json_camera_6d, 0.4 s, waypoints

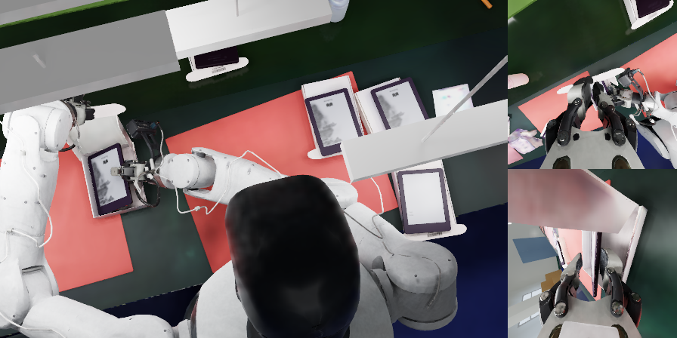R -331 6 1552, -82 -1 57, 57 -2 82, 32. L -372 -138 1378, 8 -25 96, 98 18 -4, 0. Camera 1586, 0 -21 -98
{"right": {"position": [-0.331, 0.006, 1.552], "rotation": [0.001, -1.000, -0.020, 0.573, -0.016, 0.820], "gripper": 0.032}, "left": {"position": [-0.372, -0.138, 1.378], "rotation": [0.160, -0.952, -0.260, 0.984, 0.176, -0.038], "gripper": 0.000}}

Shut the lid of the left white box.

{"right": {"position": [-0.284, -0.009, 1.539], "rotation": [-0.004, -1.000, -0.023, 0.578, -0.021, 0.816], "gripper": 0.033}, "left": {"position": [-0.372, -0.138, 1.378], "rotation": [0.160, -0.952, -0.259, 0.984, 0.176, -0.037], "gripper": 0.000}}
